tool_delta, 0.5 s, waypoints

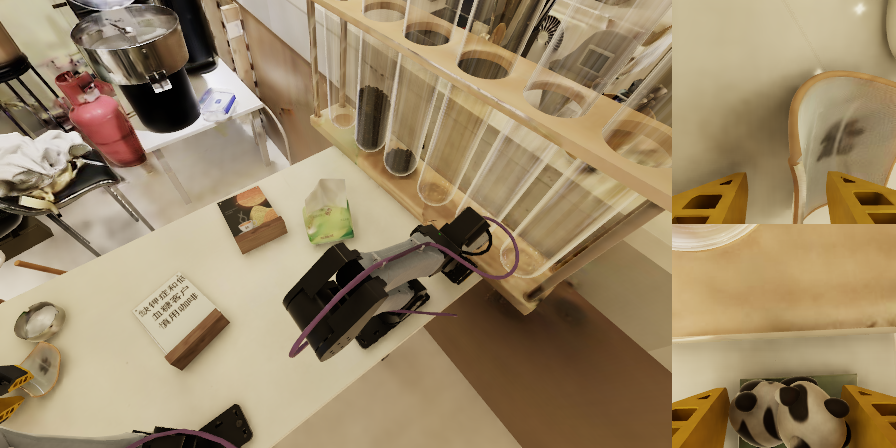R 283 678 356, 46 82 34, 59 0 -81, 55. L -617 678 76, 14 90 41, 31 -44 84, 35. Camera 705, 0 83 56, 100 0 0

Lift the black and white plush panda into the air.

R516485462505494495475 L487525451497500505535
